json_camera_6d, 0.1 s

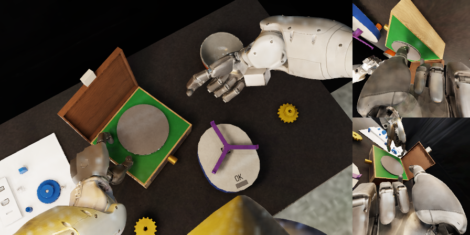R 34 -66 846, -84 52 -15, -3 -33 -94, 33, tips -45 -73 196, -41 -115 199, -22 -78 99, -2 -81 93, 16 -87 81. L -144 86 874, 29 -2 96, -73 -65 20, 50, tips -49 67 193, -47 130 199, -20 79 100, 0 81 94, 18 85 83. Camera 955, 0 -30 -95
{"right": {"position": [0.034, -0.066, 0.846], "rotation": [0.541, 0.789, -0.291, -0.032, -0.327, -0.944], "gripper": 0.033, "thumb": [-0.045, -0.073, 0.196], "index": [-0.041, -0.115, 0.199], "middle": [-0.022, -0.078, 0.099], "ring": [-0.002, -0.081, 0.093], "little": [0.016, -0.087, 0.081]}, "left": {"position": [-0.144, 0.086, 0.874], "rotation": [-0.623, 0.756, 0.203, -0.728, -0.655, 0.205], "gripper": 0.050, "thumb": [-0.049, 0.067, 0.193], "index": [-0.047, 0.130, 0.199], "middle": [-0.020, 0.079, 0.100], "ring": [0.000, 0.081, 0.094], "little": [0.018, 0.085, 0.083]}}

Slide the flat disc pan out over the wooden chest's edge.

{"right": {"position": [0.026, -0.050, 0.876], "rotation": [0.512, 0.808, -0.290, -0.019, -0.327, -0.945], "gripper": 0.035, "thumb": [-0.045, -0.073, 0.196], "index": [-0.041, -0.114, 0.199], "middle": [-0.022, -0.078, 0.099], "ring": [-0.002, -0.081, 0.093], "little": [0.016, -0.087, 0.081]}, "left": {"position": [-0.144, 0.087, 0.874], "rotation": [-0.622, 0.756, 0.204, -0.728, -0.654, 0.205], "gripper": 0.052, "thumb": [-0.049, 0.067, 0.193], "index": [-0.047, 0.130, 0.199], "middle": [-0.020, 0.079, 0.100], "ring": [0.000, 0.081, 0.094], "little": [0.018, 0.085, 0.083]}}
